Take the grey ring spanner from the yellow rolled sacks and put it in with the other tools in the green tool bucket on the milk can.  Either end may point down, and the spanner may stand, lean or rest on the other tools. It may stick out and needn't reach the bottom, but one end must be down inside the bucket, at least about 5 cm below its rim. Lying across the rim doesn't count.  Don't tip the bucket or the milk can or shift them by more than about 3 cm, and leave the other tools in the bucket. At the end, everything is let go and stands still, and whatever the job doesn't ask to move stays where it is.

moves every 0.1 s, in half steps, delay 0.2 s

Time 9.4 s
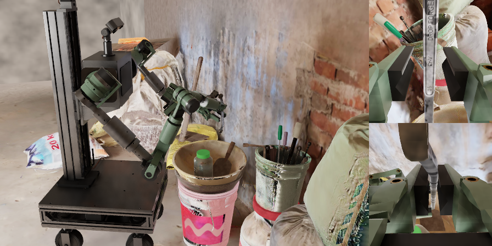C521 R545631658559537572568525431008e469672598 L545649666568528432427535442029e495668788

L483494516500500500516
L468486533500500500516
R508494488498502500493 L454482546500500500534
R515488474 L448480555500500500526
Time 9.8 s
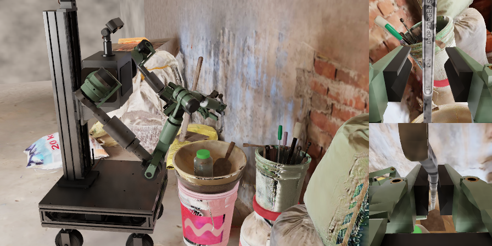C521 R544631658559537572568525431008e470672598 L542647667567527431427535442037e495668789

R532474447498508500493 L461486540500500500524
R546462423498514500493 L478494523500500500511
R555454409496516501493 L490498510500500500506
R558452401496516501493
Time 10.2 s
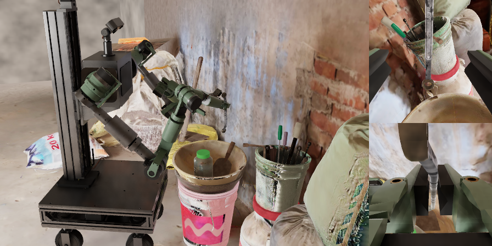C521 R549626650562538569565525428008e474668594 L533644676567527431427535442071e492670792

R561452396496518501493
R561456396496518501493
R561460396496518501493
R562464394494518501493
